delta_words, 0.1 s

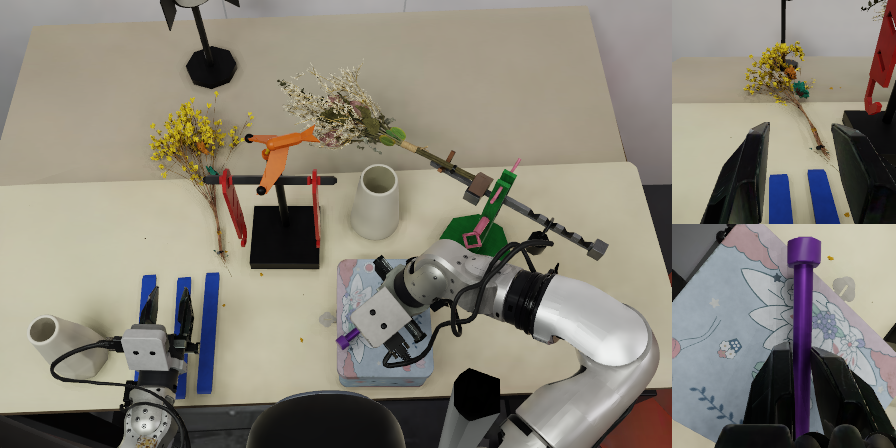R 47 760 250, -40 92 -5, -62 -23 75, 10. L -231 752 280, 1 0 100, 100 -1 -1, 34. Camera 864, 0 89 46, 100 1 0

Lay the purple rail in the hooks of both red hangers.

R left 36 up 6 away 18 tipaway 5 cw 5 tipleft 4 close 10 L right 0 open 1
